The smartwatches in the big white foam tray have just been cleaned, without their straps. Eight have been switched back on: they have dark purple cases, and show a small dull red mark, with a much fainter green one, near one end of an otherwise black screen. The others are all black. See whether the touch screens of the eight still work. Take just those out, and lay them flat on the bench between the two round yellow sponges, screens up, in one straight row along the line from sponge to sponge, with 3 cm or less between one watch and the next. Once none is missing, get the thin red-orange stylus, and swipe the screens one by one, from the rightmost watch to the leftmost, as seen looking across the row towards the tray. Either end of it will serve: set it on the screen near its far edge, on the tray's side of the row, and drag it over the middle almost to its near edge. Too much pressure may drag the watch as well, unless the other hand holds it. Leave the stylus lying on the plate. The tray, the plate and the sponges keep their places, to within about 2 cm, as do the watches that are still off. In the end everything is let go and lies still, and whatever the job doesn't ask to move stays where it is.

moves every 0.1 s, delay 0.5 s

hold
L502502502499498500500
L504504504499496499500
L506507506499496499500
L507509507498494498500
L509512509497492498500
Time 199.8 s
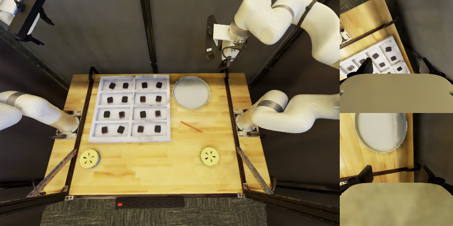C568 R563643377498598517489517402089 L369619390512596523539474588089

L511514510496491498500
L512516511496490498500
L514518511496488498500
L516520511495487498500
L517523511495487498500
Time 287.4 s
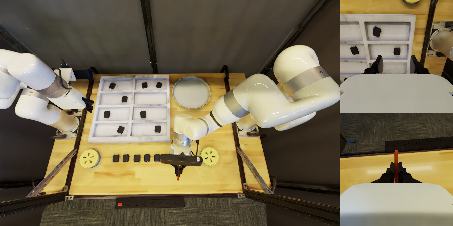C568 R512701249495565424600499492007 L405656315500600499400500500054

R476476511
R492492503
hold
hold
hold
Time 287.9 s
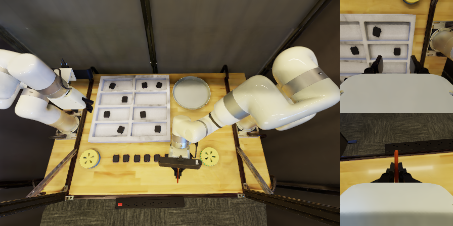C568 R508696249496565424600498493007 L405656315500600499400500500054

hold
R495503502500501500500
R490505505499503500500
R488507507498504500500
R488507507498503500500
R492505505
R492505505499502500500
R490505505499503500500
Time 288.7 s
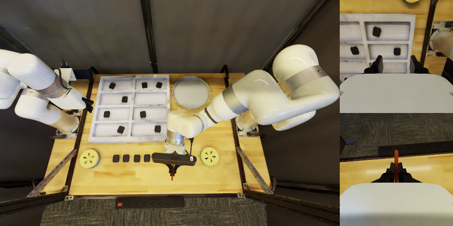C568 R504694251493564424600499490007 L405656315500600499400500500054

R488507507499503500500
R488507507499503500500
R492505505
R496505499
R498506495
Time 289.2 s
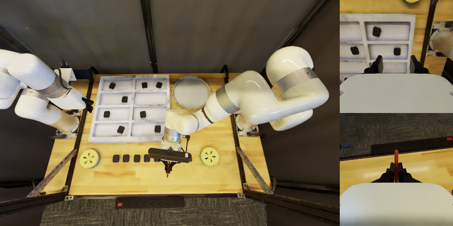C568 R499697254489562422599499486007 L405656315500600499400500500054

R499505493
R499502493
R500501492
R500501492
R500501492
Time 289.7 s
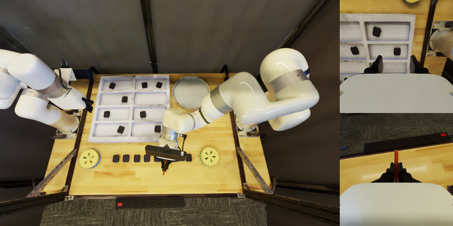C568 R495700254487561422599499483007 L405656315500600499400500500054

R500501492
R500501492
R499501492
R499501492
R500501492
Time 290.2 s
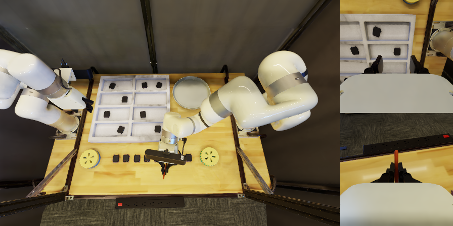C568 R495701251487561422599499483007 L405656315500600499400500500054

R486486503
R472470514
R471478514498503502500
R482496508498504502500
R490509507499503500500
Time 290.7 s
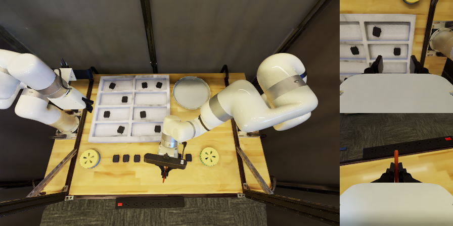C568 R495701246487561422599499483007 L405656315500600499400500500054

R488507507498503501500
R492505504
R493505504499502500500
R490505506499503500500
R488507507499503500500
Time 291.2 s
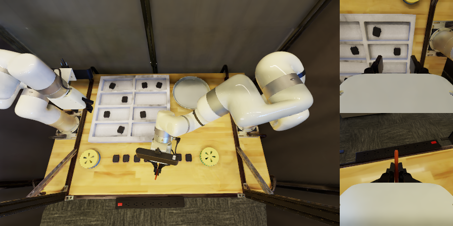C568 R485695252484560421598499480007 L405656315500600499400500500054

R488507507498503500500
R492505505
R497506500
R498506495
R499505493
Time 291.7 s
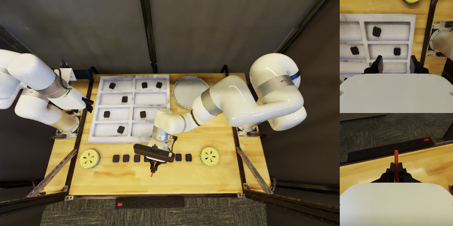C568 R480698254480558421597499475007 L405656315500600499400500500054

R499502492
R500501491
R500501492
R500501492
R500501492
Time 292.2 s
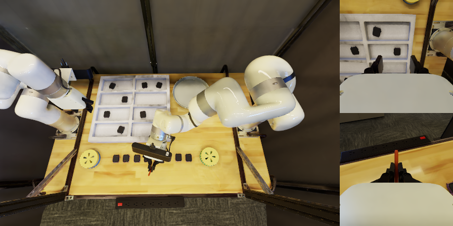C568 R478700254479557420596499473007 L405656315500600499400500500054

R500501492
R499501492
R499501492
R500501492
R487486504
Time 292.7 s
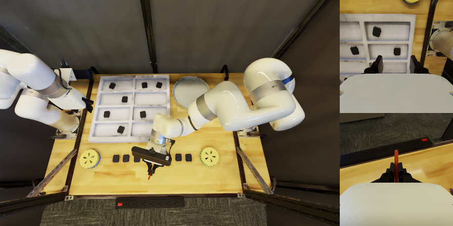C568 R478701249479557420596499473007 L405656315500600499400500500054

R473470516
R476475513
R491491502
hold
hold
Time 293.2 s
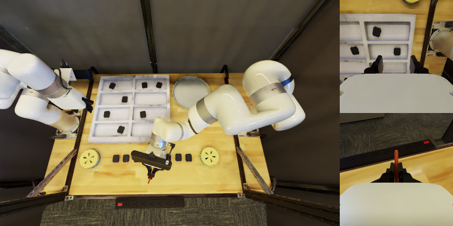C568 R477700247480557420597498474007 L405656315500600499400500500054

hold
hold
R496503503500502501500
R491506506499503501500
R490508507498503500500
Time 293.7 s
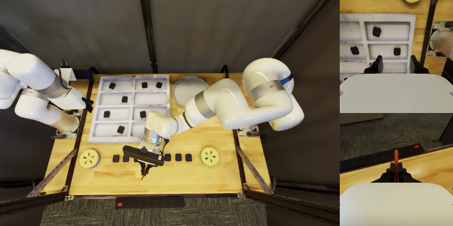C568 R471694250479557420596499473007 L405656315500600499400500500054

R489508508498504500500
R489507507499504500500
R488507507499504500500
R488507507498503501500
R489508508498503501500
R493508503
R497507497
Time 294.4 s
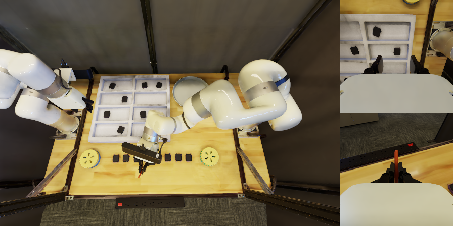C568 R466697253473554420595499467007 L405656315500600499400500500054

R499504493
R500502492
R500501492
R500501492
R500501492
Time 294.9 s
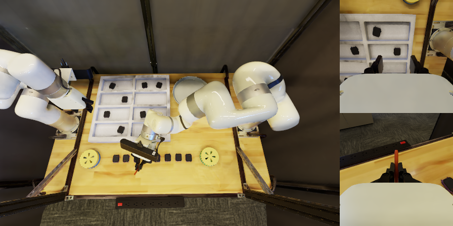C568 R462700255469552420593499464007 L405656315500600499400500500054

R500501492
R499501492
R500501492
R500501492
R500501492
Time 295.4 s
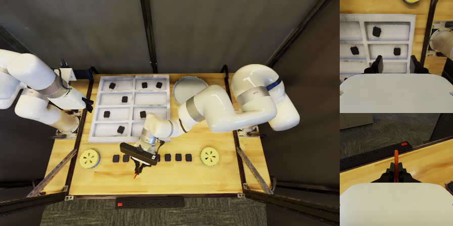C568 R462701250469552420593499464007 L405656315500600499400500500054

R486486504
R473471517
R473479517499502502500
R484497509499503502500
R490509507499504500500
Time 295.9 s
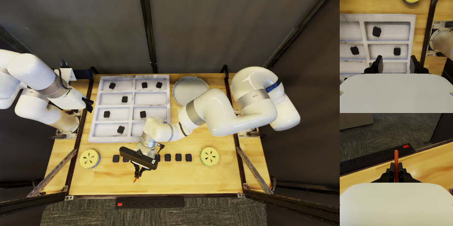C568 R462701246469552420593499464007 L405656315500600499400500500054

R489508508498504500500
R489508508498503501500
R489508508499504501500
R489508508499504500500
R491506506498503500500
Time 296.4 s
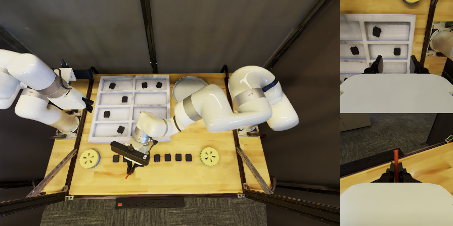C568 R452695252466551421592499460007 L405656315500600499400500500054

R493507502
R496507497
R498504494
R500502492
R500501491
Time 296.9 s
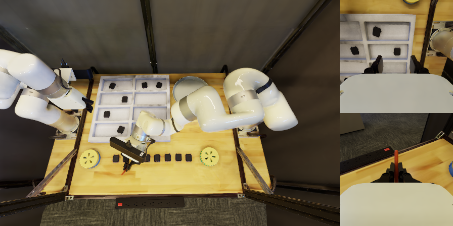C568 R447699256460548422589499455007 L405656315500600499400500500054

R500501492
R500501493
R500501492
R499501492
R500501492
